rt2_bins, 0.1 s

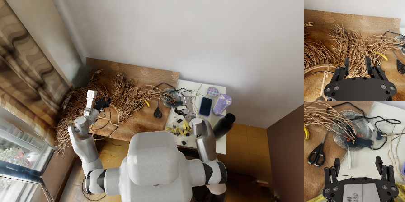R 458 -218 150, 79 13 -60, 16 -99 -1, 70. L 488 266 278, 86 -32 -41, -29 -95 14, 32. Camera -94 18 1224, 50 -3 -86, -7 -100 0

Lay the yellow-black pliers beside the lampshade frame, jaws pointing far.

0 128 128 128 128 128 128 0 131 118 124 127 135 128 137
